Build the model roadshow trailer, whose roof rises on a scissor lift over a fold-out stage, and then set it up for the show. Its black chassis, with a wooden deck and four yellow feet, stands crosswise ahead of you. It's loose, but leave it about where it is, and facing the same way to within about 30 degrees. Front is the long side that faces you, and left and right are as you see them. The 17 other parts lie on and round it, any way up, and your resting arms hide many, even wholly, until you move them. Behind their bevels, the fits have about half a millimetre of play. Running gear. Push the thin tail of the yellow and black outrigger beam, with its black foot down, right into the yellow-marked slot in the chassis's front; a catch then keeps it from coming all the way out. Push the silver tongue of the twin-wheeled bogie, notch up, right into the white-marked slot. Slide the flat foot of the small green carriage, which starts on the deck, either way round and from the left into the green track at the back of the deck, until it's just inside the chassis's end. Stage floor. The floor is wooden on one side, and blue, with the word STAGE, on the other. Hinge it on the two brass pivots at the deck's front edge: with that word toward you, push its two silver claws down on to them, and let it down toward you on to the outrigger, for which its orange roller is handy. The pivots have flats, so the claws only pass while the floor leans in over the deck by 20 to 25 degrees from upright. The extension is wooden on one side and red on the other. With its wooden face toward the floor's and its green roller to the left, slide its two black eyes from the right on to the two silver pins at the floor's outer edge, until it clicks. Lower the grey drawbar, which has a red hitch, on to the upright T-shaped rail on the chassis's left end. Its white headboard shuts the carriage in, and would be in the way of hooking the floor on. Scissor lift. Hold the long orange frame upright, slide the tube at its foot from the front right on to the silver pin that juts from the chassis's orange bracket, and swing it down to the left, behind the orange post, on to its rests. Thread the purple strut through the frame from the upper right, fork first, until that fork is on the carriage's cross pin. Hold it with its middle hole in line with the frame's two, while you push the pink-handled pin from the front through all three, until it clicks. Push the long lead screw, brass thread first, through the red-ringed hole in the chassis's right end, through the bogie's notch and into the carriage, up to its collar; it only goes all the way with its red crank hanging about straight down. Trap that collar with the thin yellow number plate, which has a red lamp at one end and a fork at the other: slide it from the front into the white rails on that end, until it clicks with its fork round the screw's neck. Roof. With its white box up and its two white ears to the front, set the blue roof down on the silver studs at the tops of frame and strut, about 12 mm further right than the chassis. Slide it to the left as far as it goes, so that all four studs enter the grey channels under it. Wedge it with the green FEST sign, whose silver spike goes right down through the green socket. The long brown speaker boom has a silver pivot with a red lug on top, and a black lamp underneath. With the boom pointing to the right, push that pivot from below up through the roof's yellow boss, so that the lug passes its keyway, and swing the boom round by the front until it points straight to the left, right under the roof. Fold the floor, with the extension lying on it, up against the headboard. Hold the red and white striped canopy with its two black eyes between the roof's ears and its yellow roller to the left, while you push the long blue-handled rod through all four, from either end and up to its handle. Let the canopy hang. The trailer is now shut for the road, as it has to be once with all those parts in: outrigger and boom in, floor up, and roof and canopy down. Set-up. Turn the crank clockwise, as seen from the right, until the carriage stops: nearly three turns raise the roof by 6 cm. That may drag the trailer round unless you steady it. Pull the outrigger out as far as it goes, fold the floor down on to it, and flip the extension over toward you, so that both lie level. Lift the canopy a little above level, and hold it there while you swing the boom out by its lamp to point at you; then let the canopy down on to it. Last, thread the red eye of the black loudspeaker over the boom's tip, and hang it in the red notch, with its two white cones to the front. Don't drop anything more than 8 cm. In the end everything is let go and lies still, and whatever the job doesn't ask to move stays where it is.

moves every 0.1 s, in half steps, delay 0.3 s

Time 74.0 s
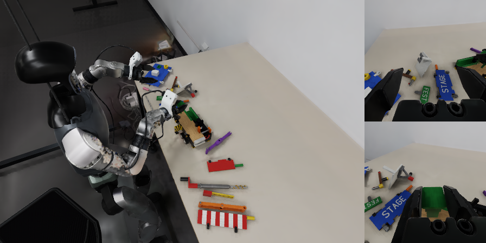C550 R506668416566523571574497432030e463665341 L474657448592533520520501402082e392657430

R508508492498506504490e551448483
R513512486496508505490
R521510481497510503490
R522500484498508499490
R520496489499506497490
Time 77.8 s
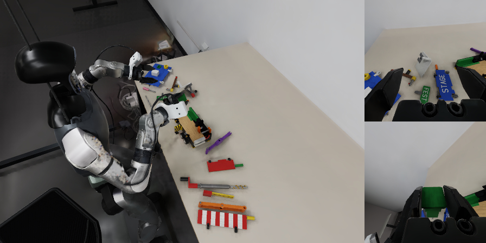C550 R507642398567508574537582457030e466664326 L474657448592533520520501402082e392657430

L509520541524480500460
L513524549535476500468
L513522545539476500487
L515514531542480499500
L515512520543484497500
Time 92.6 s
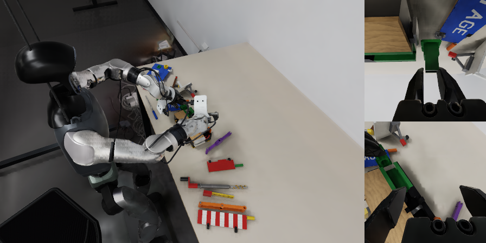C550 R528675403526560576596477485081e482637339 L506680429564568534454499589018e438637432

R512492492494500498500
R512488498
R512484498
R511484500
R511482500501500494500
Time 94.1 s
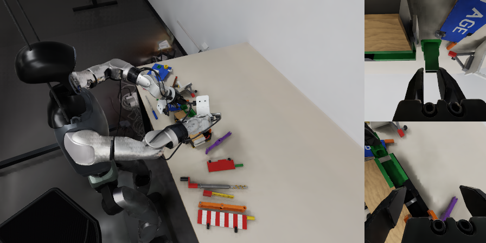C550 R530675401526564572596474488081e482635341 L507679429565568535454499589018e438637432

L501504498
L499504497
L498504495
L500504496
L500502496
hold
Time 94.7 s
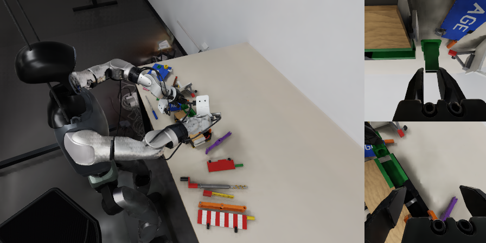C550 R530675401526564572596474488081e482635341 L507679429564569535454498589018e439636431

hold
hold
hold
L498502499497500501490
hold
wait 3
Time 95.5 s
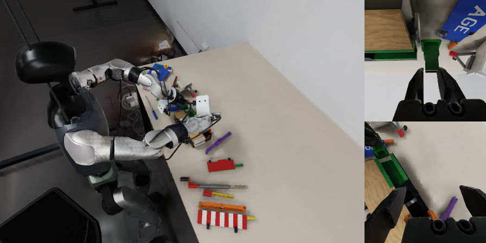C550 R530675401526564572596474488081e482635341 L507680429563570533454499589018e439636431

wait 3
L502502496
L503502493
L506502487
L506500485498502499490
L506500487
L507498488
L509498484
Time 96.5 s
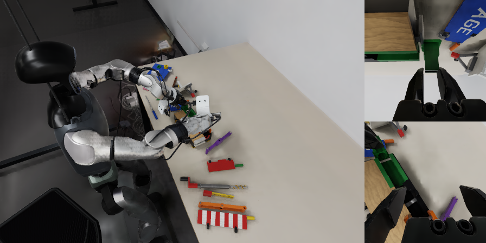C550 R530675401526564572596474488081e482635341 L508680427563570533454500589018e440637430

L510498482
L509498484
L506500485
L505500489
L505500489
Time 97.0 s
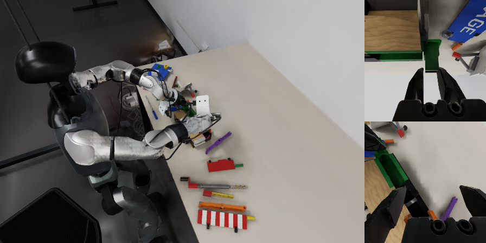C550 R530675401526564572596474488081e482635341 L509680426563570534453499588018e441637429

L505500489
L504500486
L503500488
L504500491
L504500491
L503500493
L503500493
L503500493
L503500493
L503500493
L503500493
L503500493
L503500493
L499500497
L497500503
L497502501
L494502508
L489502521
L487504520
L487504520505496504490
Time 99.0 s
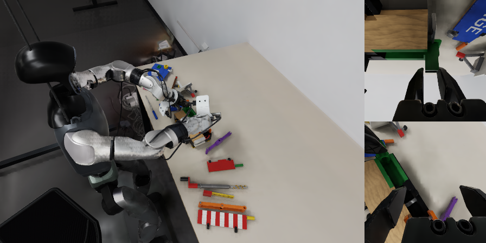C550 R530675401526564572596474488081e482635341 L509680425565570531455502589018e441637429

L488502519505496504490
L488502519505496504490
L489502519507496505490
L489502519507496505490
L492502514505496504490
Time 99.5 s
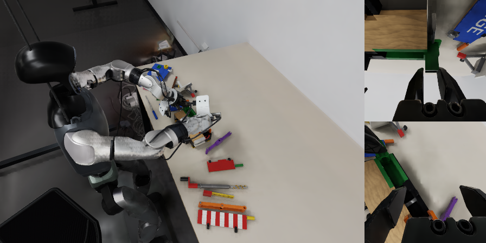C550 R530675401526564572596474488081e482635341 L509680425566569529456504590018e440637430

L497502507
hold
hold
hold
L500500500
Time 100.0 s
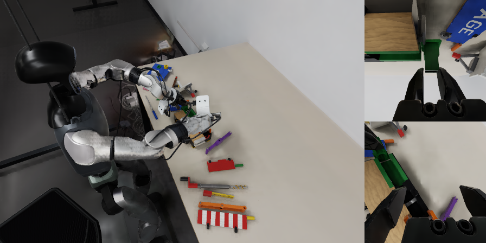C550 R530675401526564572596474488081e482635341 L508680427564570532455500589018e440637430

L499498502501498498490
hold
hold
hold
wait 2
L502498501
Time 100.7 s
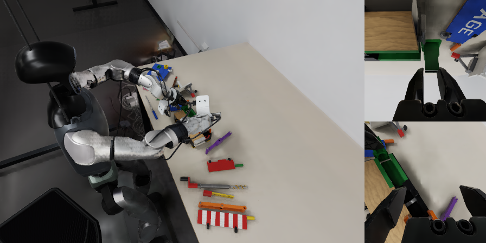C550 R530675401526564572596474488081e482635341 L508680427564570533454500589018e440637430

L503498497
L505498493
L507498490
L507496490
L510496487
L512496483
L509498484
L506498487
L505498489
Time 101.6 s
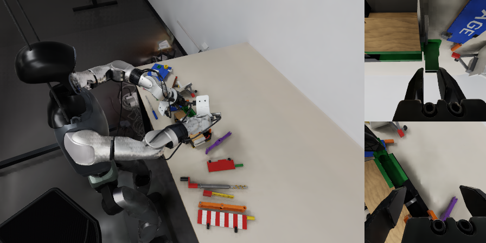C550 R530675401526564572596474488081e482635341 L508680426563570535452499588018e441637429

L505500489
L505500489
L505500489
L505500489
L504498491
L503500493
L503498493
L503498493
L503498493
L505498493
L503498493
L502498494
L502498494
L502498494
L502498494
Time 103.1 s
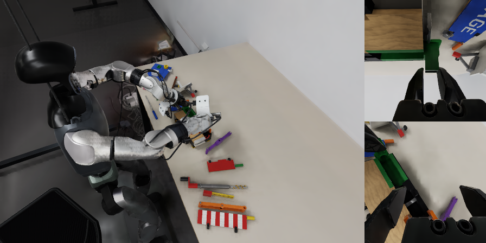C550 R530675401526564572596474488081e482635341 L509680426563570535452498588018e441637429

L502498494
L504498495
L500498500
L498500506
L498500504
L495500507
L493500512
L492500514
L490502518
L491502516503496503490
L491502516505496504490
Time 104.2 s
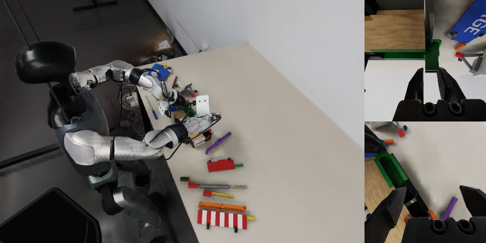C550 R530675401526564572596474488081e482635341 L509680426565569531455503589018e440637430

L490502518505496504490
L490502518505496504490
L491502516506496502490
L495500507
L498500504
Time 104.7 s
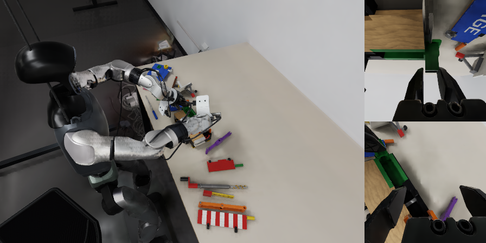C550 R530675401526564572596474488081e482635341 L508680427564570532455501589018e440637430

L500500504
hold
hold
L500502504500498500490
L499502506500496500490
L500502504
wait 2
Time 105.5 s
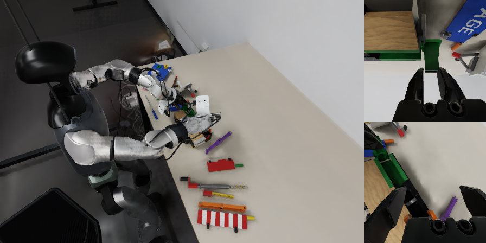C550 R530675401526564572596474488081e482635341 L508680428564569533454500589018e439637431

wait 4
L501498498
L502498496
L503498493
L505498489
L505496489
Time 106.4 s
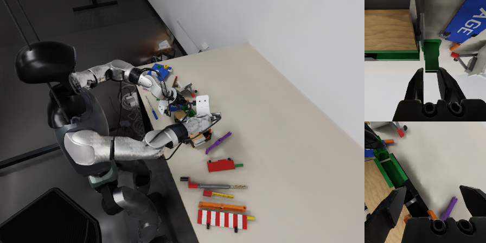C550 R530675401526564572596474488081e482635341 L508680428564569534453500588018e440637430

L507496490
L508496486
L510496482
L507496483
L506498485
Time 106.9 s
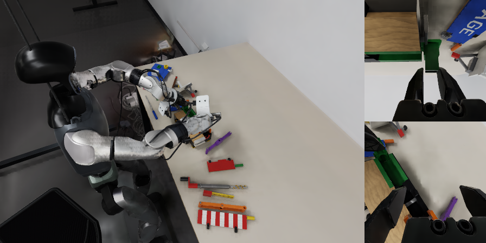C550 R530675401526564572596474488081e482635341 L508680427563569536452499588018e441637429

L506498485496506498490
L506498487496506498490
L506498485496506498490
L506498485496506498490
L506498487
L505498489
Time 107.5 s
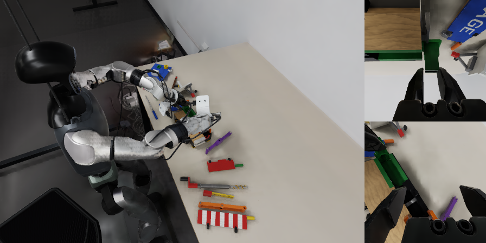C550 R530675401526564572596474488081e482635341 L509680427562569537451498587018e441637429

L505498489
L505498489
L504498491
L504498491
L504498491
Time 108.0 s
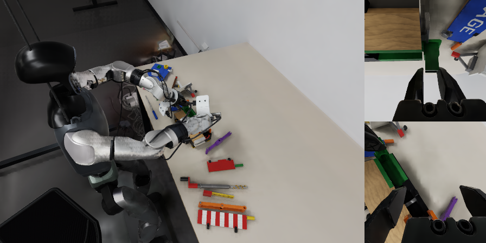C550 R530675401526564572596474488081e482635341 L509680427562569536452498588018e441637429

L504498491
L504498491
L504498491
L504498491
L500498496
L498498499
L497498497
L494500504
L490500513500500500490
L488500519
L490500518
L491500516
